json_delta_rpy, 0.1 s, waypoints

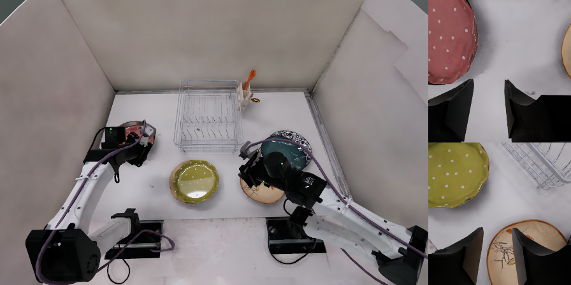R 185 -111 166, 56 60 -56, 75 -66 4, 38. L 278 291 136, 60 -19 -78, -52 -83 -20, 39. Camera -105 8 852, 52 -2 -86, -3 -100 0

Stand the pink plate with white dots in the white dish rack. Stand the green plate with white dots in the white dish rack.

{"right": {"position": {"x": -13.4, "y": 25.3, "z": -5.7}, "rotation": {"roll": -9.3, "pitch": -8.7, "yaw": 14.6}}, "left": {"position": {"x": 20.5, "y": 15.2, "z": -25.2}, "rotation": {"roll": 16.6, "pitch": -1.8, "yaw": -11.2}, "grip": 0.42}}
